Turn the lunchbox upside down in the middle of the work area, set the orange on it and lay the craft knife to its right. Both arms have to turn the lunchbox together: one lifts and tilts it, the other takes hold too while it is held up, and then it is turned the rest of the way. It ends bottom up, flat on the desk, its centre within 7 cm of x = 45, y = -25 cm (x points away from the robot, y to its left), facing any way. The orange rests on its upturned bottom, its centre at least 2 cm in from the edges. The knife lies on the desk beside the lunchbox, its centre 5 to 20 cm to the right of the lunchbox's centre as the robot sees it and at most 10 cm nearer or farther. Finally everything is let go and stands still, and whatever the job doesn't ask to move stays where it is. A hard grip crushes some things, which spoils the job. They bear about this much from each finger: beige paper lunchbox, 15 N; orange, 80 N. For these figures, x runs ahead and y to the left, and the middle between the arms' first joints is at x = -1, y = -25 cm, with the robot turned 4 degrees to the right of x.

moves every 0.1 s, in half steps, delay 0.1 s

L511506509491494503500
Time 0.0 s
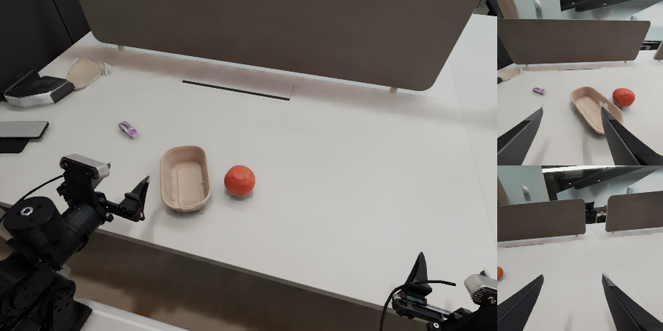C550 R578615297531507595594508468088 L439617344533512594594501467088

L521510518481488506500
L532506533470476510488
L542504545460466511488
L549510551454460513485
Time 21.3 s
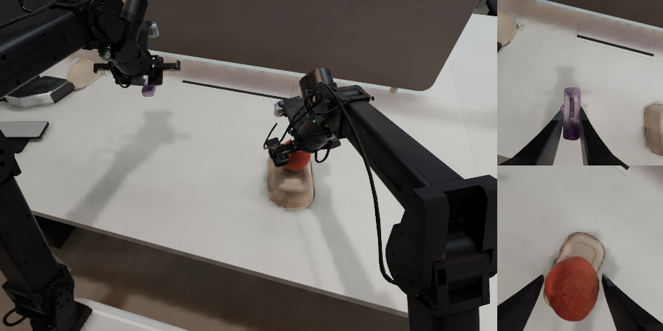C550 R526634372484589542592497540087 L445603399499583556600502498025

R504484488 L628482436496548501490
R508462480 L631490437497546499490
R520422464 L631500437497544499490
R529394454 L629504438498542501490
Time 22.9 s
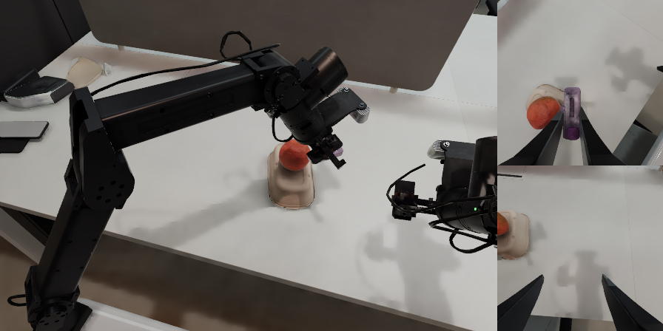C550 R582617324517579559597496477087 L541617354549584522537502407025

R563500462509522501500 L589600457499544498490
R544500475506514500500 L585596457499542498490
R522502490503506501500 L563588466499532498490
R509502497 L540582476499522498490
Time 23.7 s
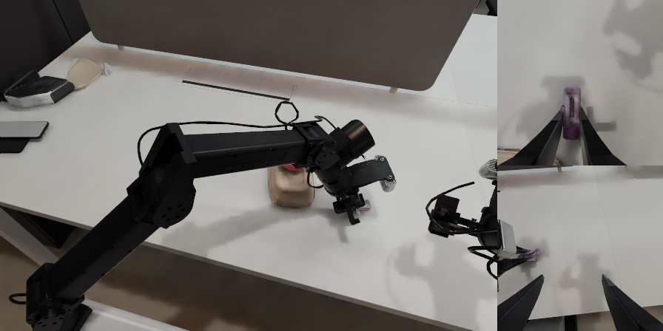C550 R593617316525575561593498464087 L559647345554584505506502400025

R504502501 L505518496
R503502501 L503514495
L503508495496502501524
L503508495496502501524
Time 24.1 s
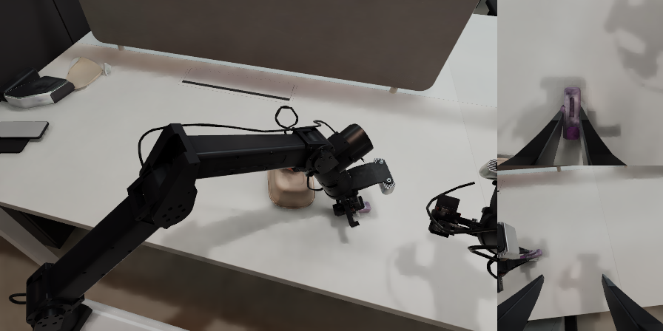C550 R594617316525575561593498463087 L560649345555584506506503400026

L500508494496502501520
L497510492
L498510494
L499508496
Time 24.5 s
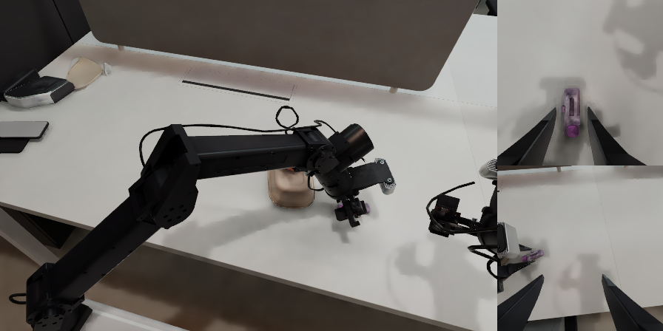C550 R594617316525575561593498463087 L560650344555583505506502400047

L497504499
L492482496
L483464493
L468432487
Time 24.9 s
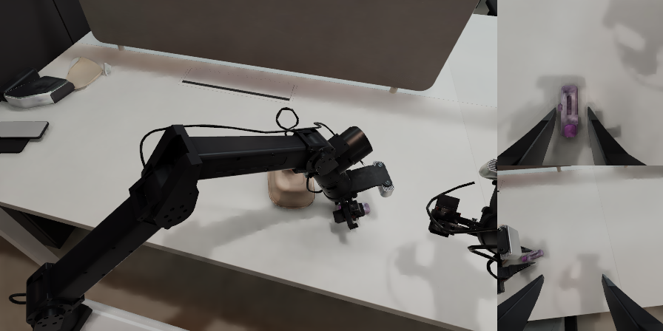C550 R594617316525575561593498463087 L559650344553585504505501400047

L461406484
L460408482
L461422484
L468448487
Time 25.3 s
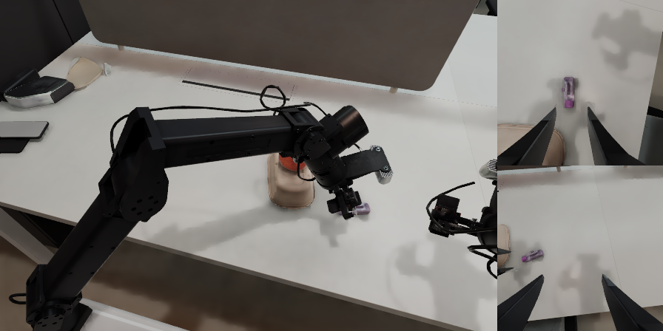C550 R594617316525575560593498463088 L552635341555584504505501400047

L478464491
L488482496
L493492498
L497494499
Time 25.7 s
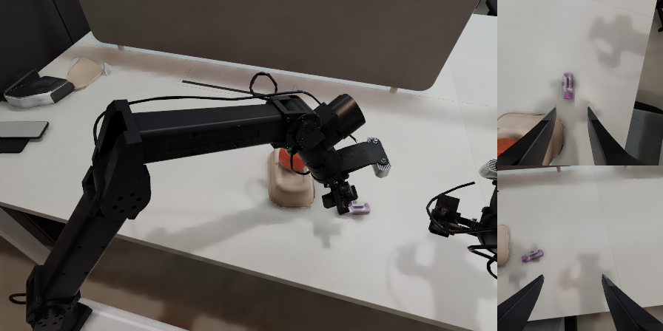C550 R594617316525575560593498463088 L549630339554584504505501400047

L497494499
L499492498
L499492498
L500494500
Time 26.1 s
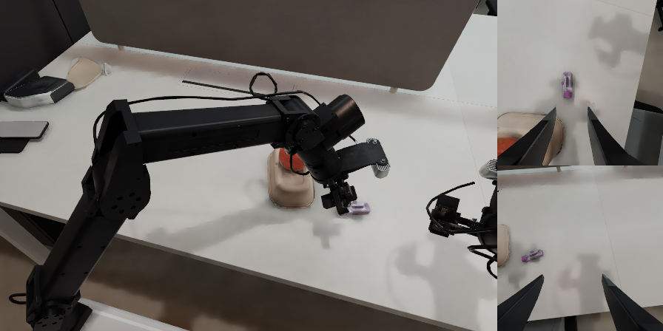C550 R594617316525575560593498463088 L549629339554584504505501400047

hold
hold
hold
hold
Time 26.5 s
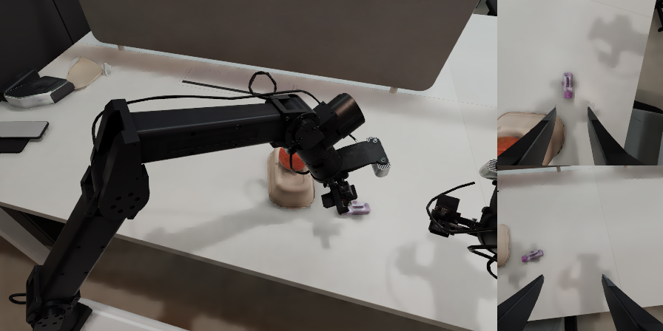C550 R594617316525576560593498463088 L549629339554584504505501400047

hold
hold
hold
hold
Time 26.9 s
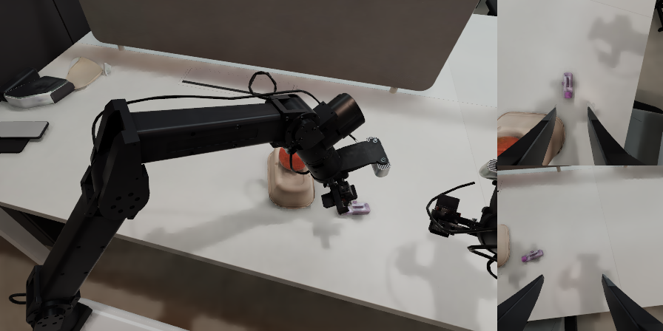C550 R594617316525576560593498463088 L549629339554584504505501400047

hold
hold
hold
hold
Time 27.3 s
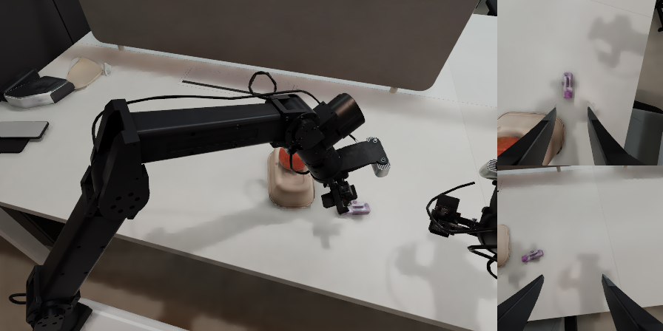C550 R594617316525576560593498463088 L549629339554584504505501400047

hold
hold
hold
hold
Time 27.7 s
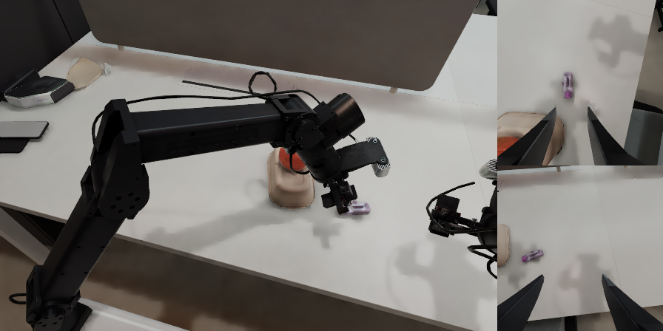C550 R594617316525576560593498463088 L549629339554584504505501400047

done
